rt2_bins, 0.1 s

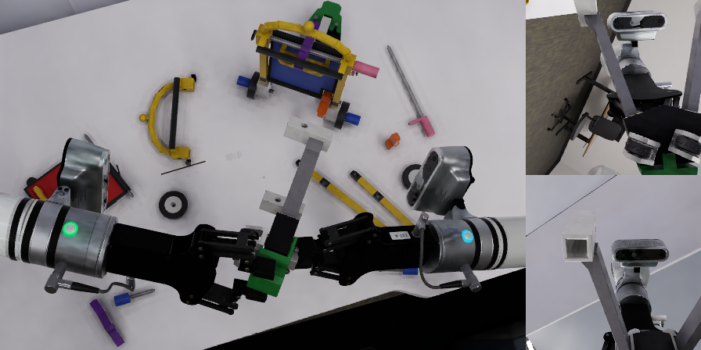R 241 -16 337, 17 94 31, -42 35 -84, 14. L 227 40 367, -45 -88 -13, 43 -34 84, 30. Camera 163 50 978, 25 -7 -97, -27 -96 0

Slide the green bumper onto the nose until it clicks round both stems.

0 128 128 128 128 128 128 255 129 127 127 128 128 128 255
